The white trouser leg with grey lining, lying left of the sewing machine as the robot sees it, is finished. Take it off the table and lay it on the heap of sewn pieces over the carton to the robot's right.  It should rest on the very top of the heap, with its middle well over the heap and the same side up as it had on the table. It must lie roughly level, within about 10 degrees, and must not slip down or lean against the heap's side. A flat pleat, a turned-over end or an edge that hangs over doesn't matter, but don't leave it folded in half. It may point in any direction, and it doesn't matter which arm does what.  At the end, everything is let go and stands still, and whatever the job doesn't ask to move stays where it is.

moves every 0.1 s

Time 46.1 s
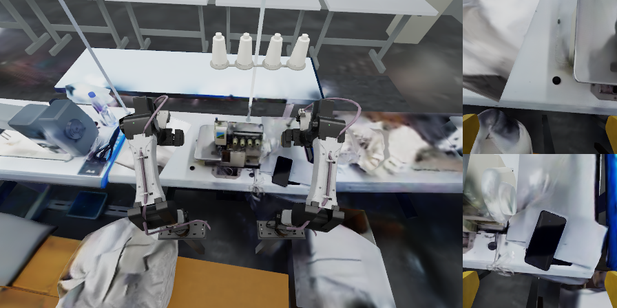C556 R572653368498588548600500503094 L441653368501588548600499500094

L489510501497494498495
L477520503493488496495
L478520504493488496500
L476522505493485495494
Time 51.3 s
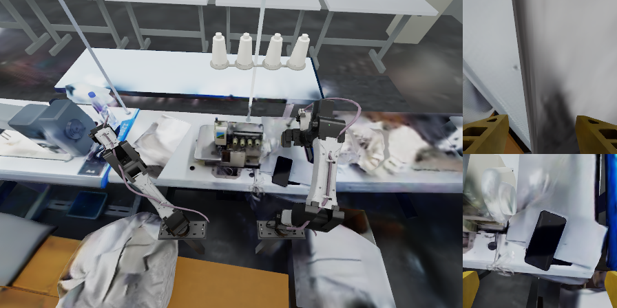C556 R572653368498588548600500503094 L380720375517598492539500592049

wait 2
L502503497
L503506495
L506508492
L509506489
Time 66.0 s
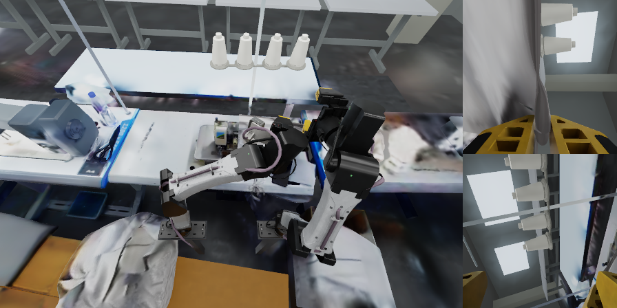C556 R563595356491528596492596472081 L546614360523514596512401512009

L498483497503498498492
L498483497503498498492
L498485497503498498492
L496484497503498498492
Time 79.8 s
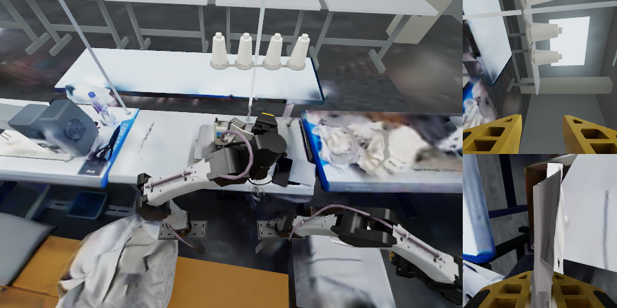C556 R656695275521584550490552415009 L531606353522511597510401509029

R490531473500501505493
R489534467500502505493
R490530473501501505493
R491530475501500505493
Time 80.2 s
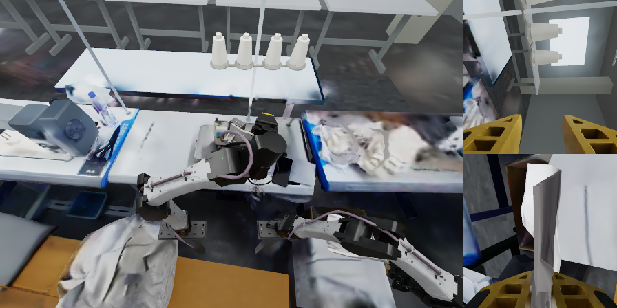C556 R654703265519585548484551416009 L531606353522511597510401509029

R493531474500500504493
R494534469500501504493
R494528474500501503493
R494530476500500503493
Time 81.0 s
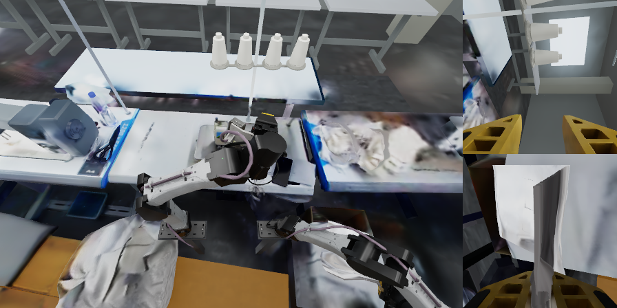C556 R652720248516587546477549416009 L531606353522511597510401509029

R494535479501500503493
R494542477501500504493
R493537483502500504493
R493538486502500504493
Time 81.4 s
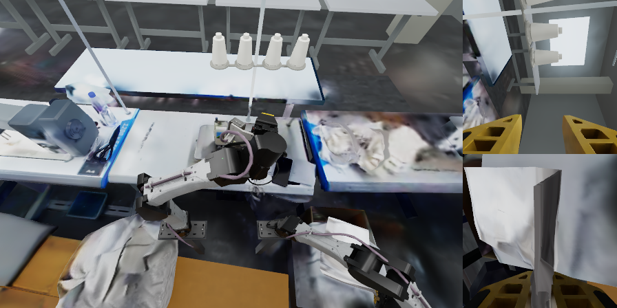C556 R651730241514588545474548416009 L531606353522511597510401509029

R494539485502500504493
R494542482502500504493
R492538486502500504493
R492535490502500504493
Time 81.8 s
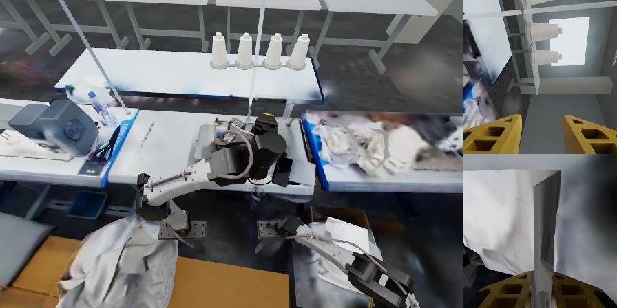C556 R650741236512588546472547416009 L531606353522511597510401509029

R493530491501500503493
R495528492
R493526494502499503493
R493523496502499503493
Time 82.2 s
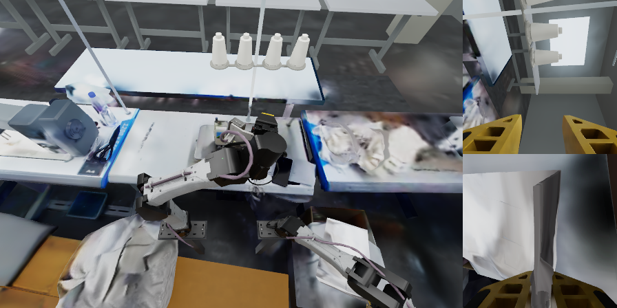C556 R651747232512589545471546416009 L531606353522511597510401509029

R493521497502499503493
R493519498502499503493
R493519499502500503493
R492520499502500502493
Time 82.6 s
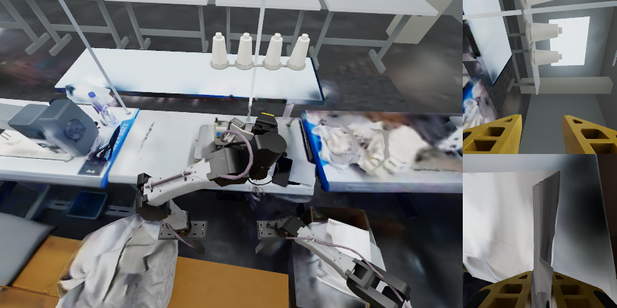C556 R651749231511589544470545416009 L531606353522511597510401509029

R492520500503500503493
R492520500503500503493
R492518502503499503493
R492515503503499502493
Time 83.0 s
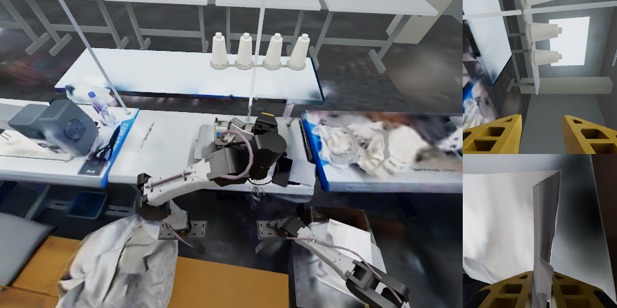C556 R651751230510589544470545416009 L531606353522511597510401509029

R493514504503499502493
R492514504503499502493
R493514504503499502493
R493513504503499502493
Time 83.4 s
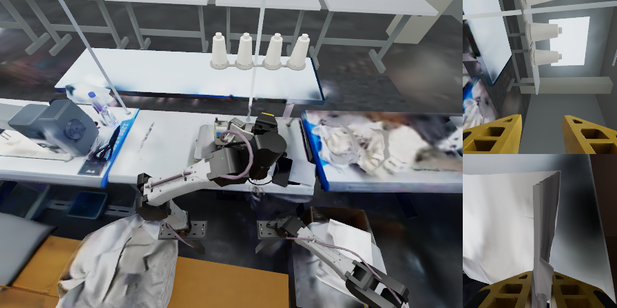C556 R650752230510589544470545416009 L531606353522511597510401509029

R494511505503499502493
R495509505
R495509505
R496509505
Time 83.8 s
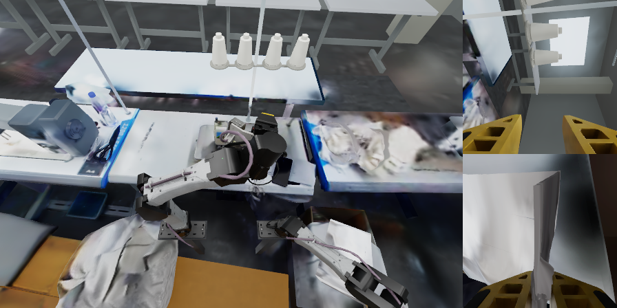C556 R650752229510589545470546416009 L531606353522511597510401509029

R496509505
R495509505502499502528
R495509505502499502528
R496507505501500502519
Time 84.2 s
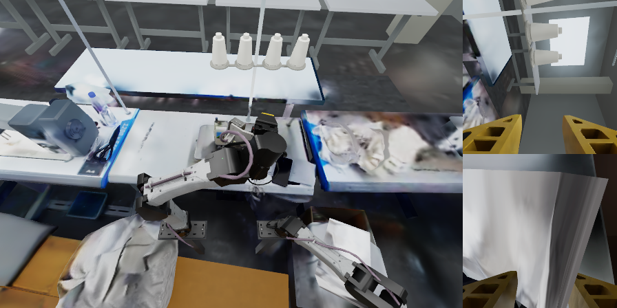C556 R649755230508588546470547417035 L531606353522511597510401509029

R499500502
R500495501
R501493501
R498472496
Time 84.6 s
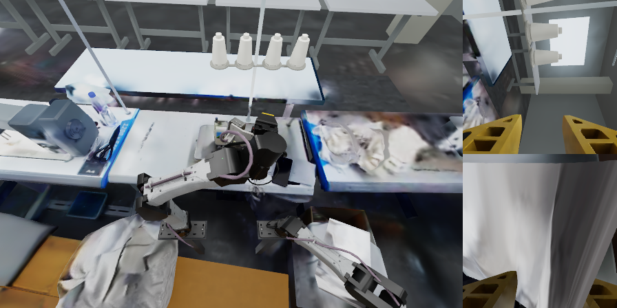C556 R648756231507588547469547417035 L531606353522511597510401509029

R496451491
R494433491498500498500
R497422487495500495500
R498419491493500493500
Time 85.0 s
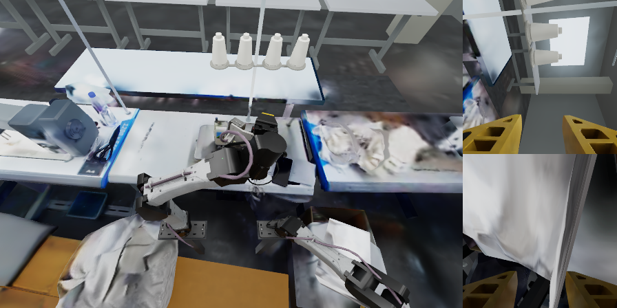C556 R643740232504586550467549419035 L531606353522511597510401509029

R497420497493500494500
R497445500495499495500
R498471500497499497500
R498492500
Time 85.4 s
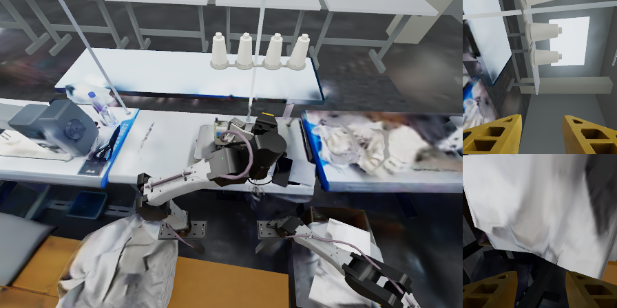C556 R644724231509589545470546416035 L531606353522511597510401509029

R497497501
R497497501
R497497501
R498497500
R499496499
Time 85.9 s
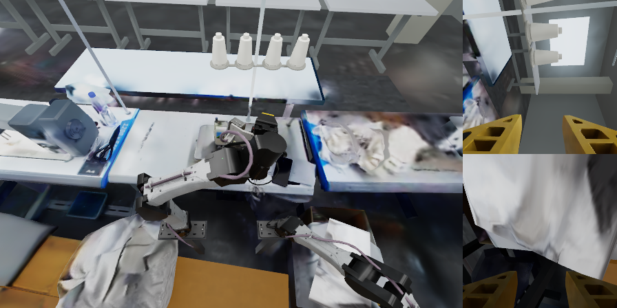C556 R643724232508588547470547417035 L531606353522511597510401509029

R500496499
R500496499
R501496499
R501496499
R501496499
R501497499
R501498499
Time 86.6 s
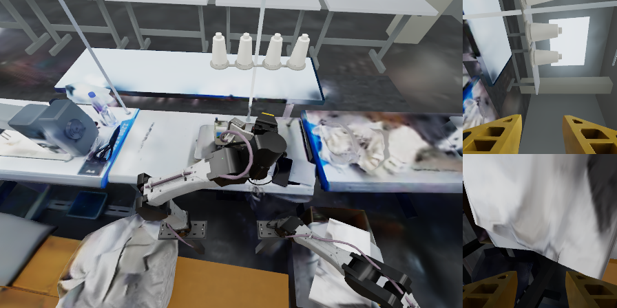C556 R643724232508588546470546417035 L531606353522511597510401509029

hold
hold
hold
hold
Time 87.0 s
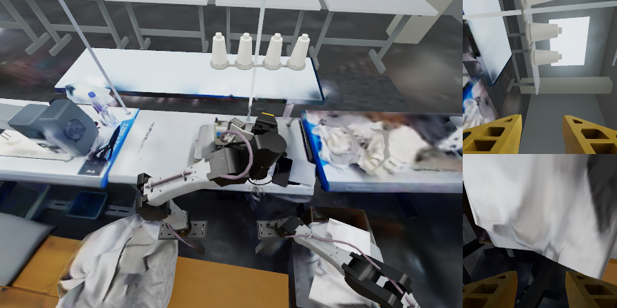C556 R643723232508588546470546417035 L531606353522511597510401509029

hold
hold
hold
hold
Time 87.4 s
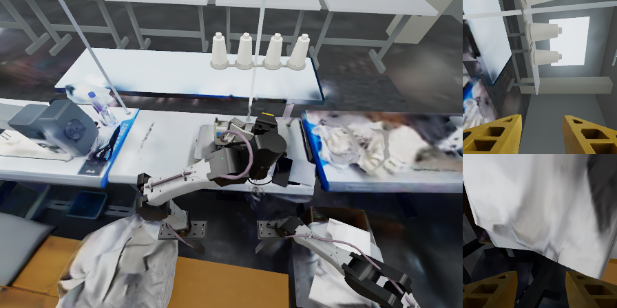C556 R643723232508588546470546417035 L531606353522511597510401509029

hold
hold
hold
hold
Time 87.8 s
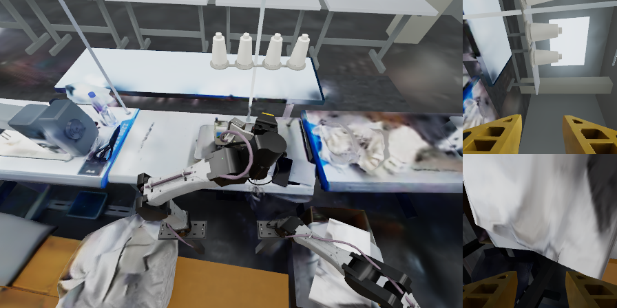C556 R643723232508588546470546417035 L531606353522511597510401509029

done
